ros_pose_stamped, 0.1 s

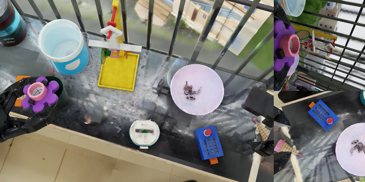R 220 -302 114, 9 1 -100, 71 -70 6, 57. L 419 186 198, 35 -93 -12, -89 -37 28, 86. Camera 174 34 891, 28 -6 -96, -21 -98 0
right_pose: {position: {x: 0.2205, y: -0.3023, z: 0.1139}, orientation: {x: 0.920, y: 0.389, z: 0.046, w: 0.012}}
right_gripper: {position: 0.0575}
left_pose: {position: {x: 0.4191, y: 0.1857, z: 0.1977}, orientation: {x: 0.670, y: -0.333, z: 0.486, w: 0.452}}
left_gripper: {position: 0.0856}

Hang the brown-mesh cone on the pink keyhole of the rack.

right_pose: {position: {x: 0.2194, y: -0.3210, z: 0.1042}, orientation: {x: 0.948, y: 0.319, z: 0.006, w: 0.012}}
right_gripper: {position: 0.0573}
left_pose: {position: {x: 0.4321, y: 0.2125, z: 0.1915}, orientation: {x: 0.666, y: -0.356, z: 0.529, w: 0.387}}
left_gripper: {position: 0.0442}
